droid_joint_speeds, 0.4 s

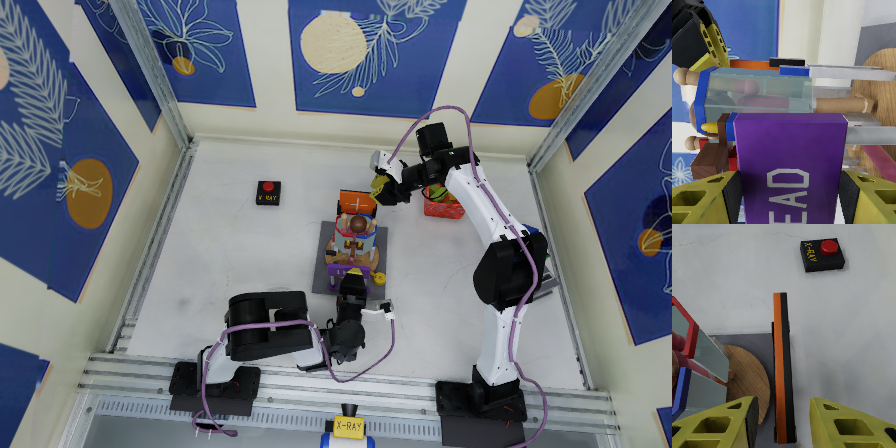R joints 19 122 116 -57 -44 -56, 439 -32 202, 9 76 -64, 100 -9 2, 25. L joints -76 116 33 78 -70 82, 245 -2 113, 99 -10 -3, -4 -6 -100, 49. Camera -119 40 946, 52 2 -85, 7 -100 2

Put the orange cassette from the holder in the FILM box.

[0.06, 0.13, 0.10, 0.00, -0.01, 0.00, 0.72, -0.03, 0.03, 0.00, 0.01, -0.01, -0.01, 0.74]
